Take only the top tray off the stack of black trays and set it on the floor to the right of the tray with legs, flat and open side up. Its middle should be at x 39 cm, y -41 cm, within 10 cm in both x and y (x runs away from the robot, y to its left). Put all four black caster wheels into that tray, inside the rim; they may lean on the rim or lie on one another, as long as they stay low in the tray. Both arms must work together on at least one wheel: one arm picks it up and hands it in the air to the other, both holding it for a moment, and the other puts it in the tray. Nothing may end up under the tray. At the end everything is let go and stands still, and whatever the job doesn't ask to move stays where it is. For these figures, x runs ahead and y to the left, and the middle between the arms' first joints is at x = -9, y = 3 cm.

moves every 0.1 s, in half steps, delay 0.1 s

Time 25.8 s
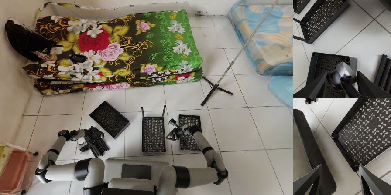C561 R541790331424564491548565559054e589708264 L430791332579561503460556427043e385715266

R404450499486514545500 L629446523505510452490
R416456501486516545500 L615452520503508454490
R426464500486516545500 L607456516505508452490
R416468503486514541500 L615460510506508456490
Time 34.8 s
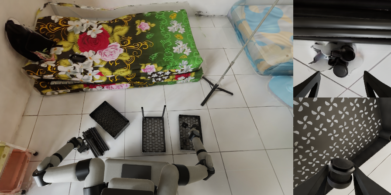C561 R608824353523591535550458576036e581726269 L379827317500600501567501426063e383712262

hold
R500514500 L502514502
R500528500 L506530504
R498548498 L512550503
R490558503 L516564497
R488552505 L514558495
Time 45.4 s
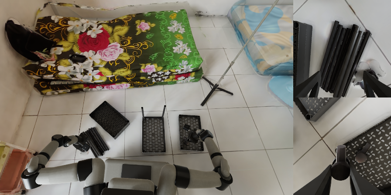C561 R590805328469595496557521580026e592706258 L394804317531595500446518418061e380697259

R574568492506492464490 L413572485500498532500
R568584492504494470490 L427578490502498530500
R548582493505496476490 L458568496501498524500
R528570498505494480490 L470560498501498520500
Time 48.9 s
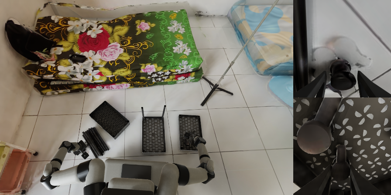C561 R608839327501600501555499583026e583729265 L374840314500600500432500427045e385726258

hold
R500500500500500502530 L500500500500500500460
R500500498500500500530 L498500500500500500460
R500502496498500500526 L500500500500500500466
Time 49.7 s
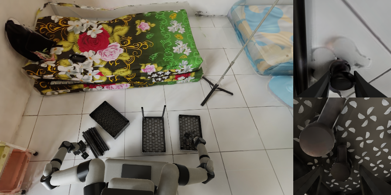C561 R608840327500600500555500584054e583728264 L374840314500600500432500427034e384724258

R500480500 L500482500
R500462500 L500462502
R492418504 L508422506
R486384505 L516392503
R470390510499506510500 L533396510499502488490
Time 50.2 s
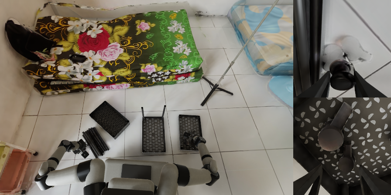C561 R602828326498600499554502584054e587721262 L380827315504600501431503427034e382715258

R463414510495512522500 L537418516501502476490
R434436500488516535500 L571438516500504460490
R406442501486516545500 L603442520499504450490
R390440506487516549500 L616440530501502448490
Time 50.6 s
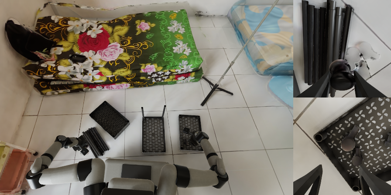C561 R589814326474596493559521578054e590711260 L393812317528596499432519429034e380705259

R384436510487516549500 L620436539503502448490
R382434511487518547500 L622436539503504448490
R382436511487518547500 L624440535503504448490
R380436509487516549500 L624438533501504448490
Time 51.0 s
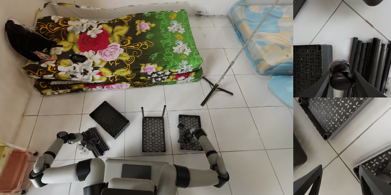C561 R565801328442581490556549566054e590709261 L418799324561579500443544431034e382710261

R378436509487516549500 L624436533501504448490
R376436509487516549500 L624436533501504448490
R376438509487516549500 L628440527501506446490
R382442507485516549500e494536500 L617448521501506446490
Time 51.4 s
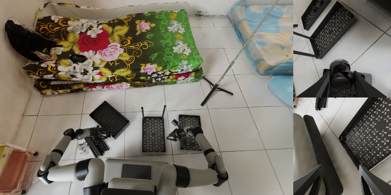C561 R540787330416554492541573555054e590711262 L442786331586552499461563433034e386720265

R384448504485516549500e492544500 L605452518501504446490
R390458502486516545500 L615458510499504452490
R396462502486514541500 L630458505500506458490
R392466504486514539500 L630460499502506456490
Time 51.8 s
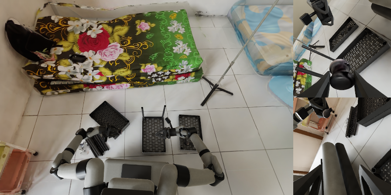C561 R518777332403523499520588544054e588719262 L464777334598521496481574435034e394733269

R384468504488514539500 L616468496499504454490
R396478502492510533500 L594484491498502470490
R414488501493506522500 L580494492497500486490
R434494506497504510500 L556496495
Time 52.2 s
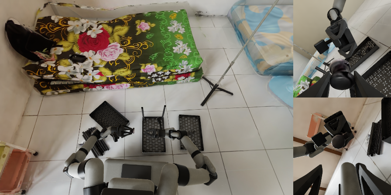C561 R498772332400501505503593536054e584728263 L484772333600500494496576435034e402743271

R440494505 L534500496
R456496502 L518502497
R472498502 L508502498
R488500503 L504502498
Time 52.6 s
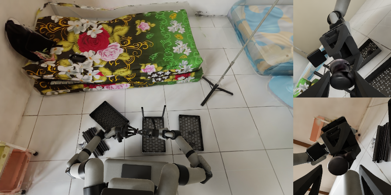C561 R490772333400500505501593536054e580733265 L487772333600499494497576435034e404746270

R496500502 L504502500
L504502500
L504502498
hold
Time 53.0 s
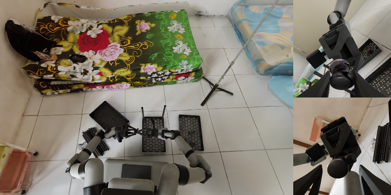C561 R489772333400500505502593536054e580733265 L488772333600499495497576435034e404746270

hold
hold
hold
R498498500476500501500
R496498500452500503500
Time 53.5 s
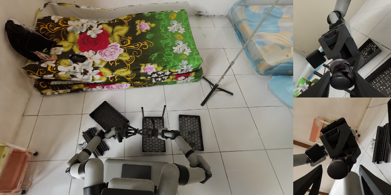C561 R489771333400499506501595530054e580733266 L488772333600499495497576435034e404746270

R498498500444498501500
R498494506446498501500
R498494504468498502500
R500496502492498500500
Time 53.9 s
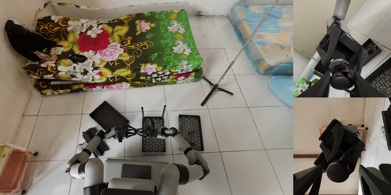C561 R488771334400499507499600495054e577732270 L488772333600499495497576435034e404746270

hold
hold
hold
hold
hold
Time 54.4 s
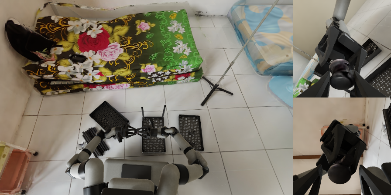C561 R488771333400499506499600495054e577732270 L488772333600499495497576435034e404746270

hold
hold
hold
R502502500500500500460
R500500500500500500460
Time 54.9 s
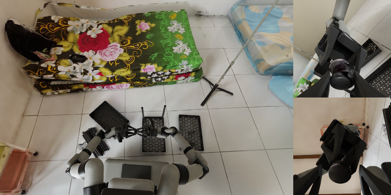C561 R488771333400499505499600495040e577732270 L488772333600499495497576435034e404746270

R500500502500500500461
R500498500500500500470
R500500500500500500470
R500498500500500500470
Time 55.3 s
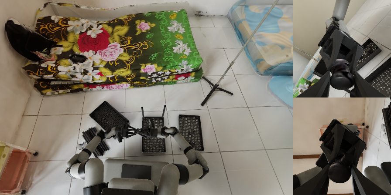C561 R488771333400500505499600495032e577732270 L488772333600499495497576435034e404746270

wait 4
L500500500500500500515
L500500500500500500515
L500500500500500500514
hold
hold
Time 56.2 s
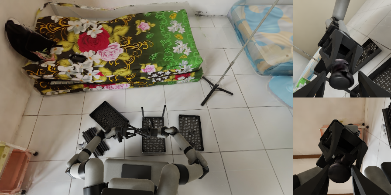C561 R488771333400500505499600495032e577732270 L488772333600499495497576435047e404746270

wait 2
R518502499 L486500501
R534502498 L472500502
R566508494502498496490 L436498506
R590512497506496492490 L406502507
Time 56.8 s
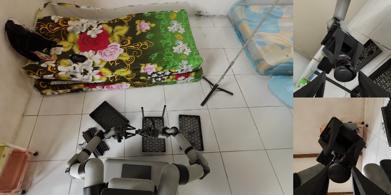C561 R493771332400500504500600496032e579730269 L483771333600497495498576435047e403744271

R608528494513488475490 L398504510
R610534492518482465490 L406502505
R616528496522480463490 L426498504
R622528497522478463490 L438498507
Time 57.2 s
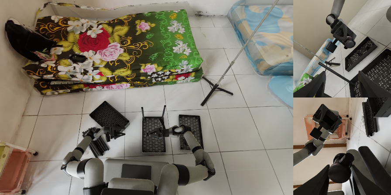C561 R515778330403522494521597509031e583723268 L464772334600498495498575434047e400738274

R626534493520478461490 L460496506
R626532493520480461490 L474496507e502502502
R626530497522480461490 L492494502e501512490
R626534493522478461490
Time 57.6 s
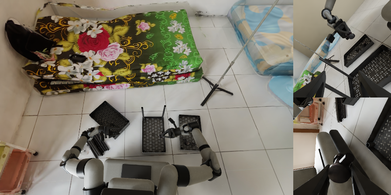C561 R540786329415551485546585528031e587715267 L458771335600500495497576435047e400735276

R624532491522478463490
R626532491522478463490
R628534491520478461490 L500498504e499516486
R626534489520478461490 Le499520482
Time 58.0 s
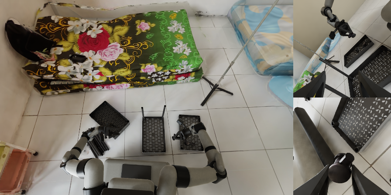C561 R566794328436575483561563548031e589708264 L458772335600500494496576435047e400736275

R624532489520478461490
R628536489520478461490 L500506496
R619540485520478459490
R607540484518478459490 Le501522480
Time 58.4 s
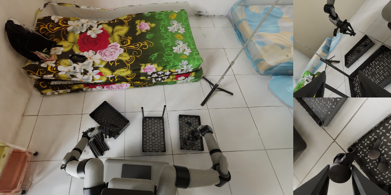C561 R590800327462592488566536566031e591705260 L458772334600499495497576435047e400739273

R589540487518478463490 Le501526476
R578542492518480467490
R571562488514482471490 L502504496
R569578488511484473490
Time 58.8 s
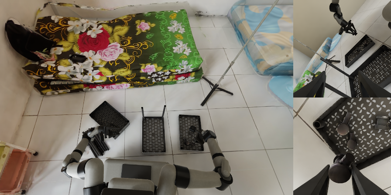C561 R607809326488599497561510579031e592707258 L458772335600499495497576435047e400741271

R553578487509488477490 Le503522480
R528568496511488483490 Le505524480
R512544503509490489490
R510528501506494492490
